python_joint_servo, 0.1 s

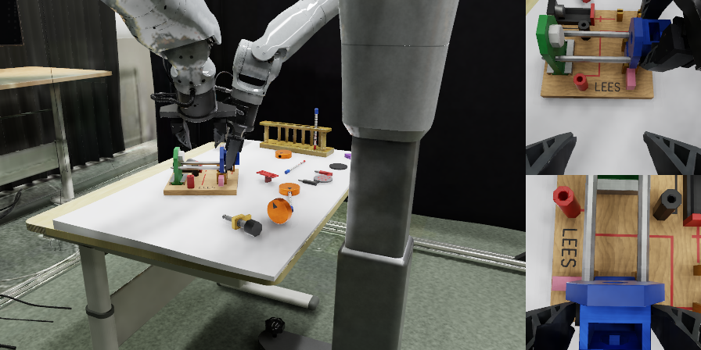R joints -21 -38 -21 -102 103 31 -30, 381 -176 66, 25 13 -96, 45 -89 -1, 54. L joints 15 -55 18 -106 -84 37 17, 371 -36 144, 22 -44 -87, -89 -46 1, 49. Camera -139 736 389, 41 -85 -32, -90 -43 0
right.servo_j([-0.359, -0.655, -0.371, -1.774, 1.792, 0.550, -0.526])
right.gripper.move(0.054)
left.servo_j([0.262, -0.957, 0.315, -1.847, -1.467, 0.651, 0.291])
left.gripper.move(0.049)

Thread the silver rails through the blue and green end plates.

right.servo_j([-0.359, -0.664, -0.368, -1.764, 1.795, 0.552, -0.525])
right.gripper.move(0.012)
left.gripper.move(0.050)
